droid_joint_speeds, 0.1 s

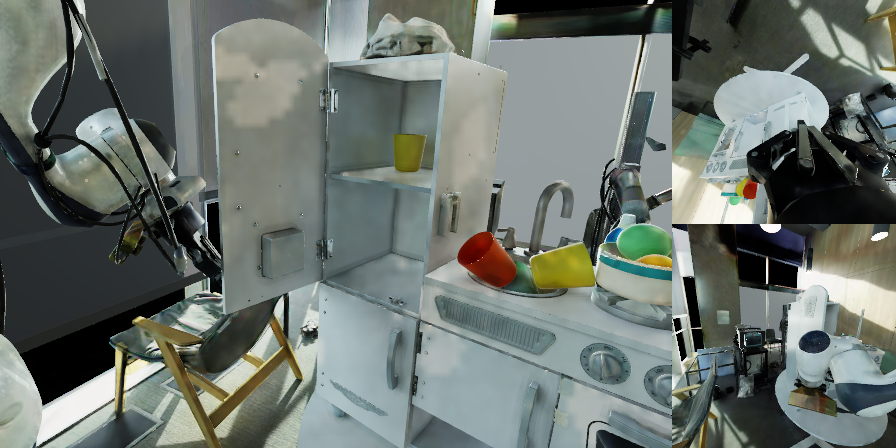R joints -2 -11 32 -145 -42 138 103, 458 161 -36, 40 -38 -84, 67 74 -1, 2. Camera -49 -356 265, 85 47 -25, 49 -87 4

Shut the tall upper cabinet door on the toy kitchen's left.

[0.00, -0.18, -0.36, -0.24, 0.11, 0.29, -0.52, 0.99]
